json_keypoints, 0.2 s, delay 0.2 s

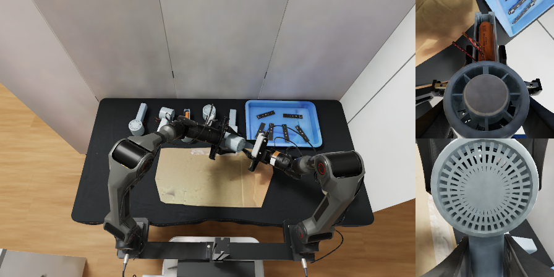R 330 -103 117, 56 76 -34, 77 -32 55, 26. L 314 -66 161, -4 -89 -46, 77 -32 55, 59. Camera -110 30 1013, 46 1 -89, 2 -100 0
{"right": {"points": [263.1, -193.5, 158.3, 312.5, -95.4, 104.7, 347.8, -110.1, 130.1]}, "left": {"points": [318.7, 39.8, 216.4, 344.7, -79.1, 182.6, 283.7, -53.9, 139.2]}}

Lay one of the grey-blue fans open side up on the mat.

{"right": {"points": [263.3, -192.9, 158.3, 302.8, -90.6, 97.7, 358.0, -113.6, 137.5]}, "left": {"points": [319.3, 39.5, 213.5, 330.2, -72.4, 167.4, 301.0, -60.4, 146.9]}}
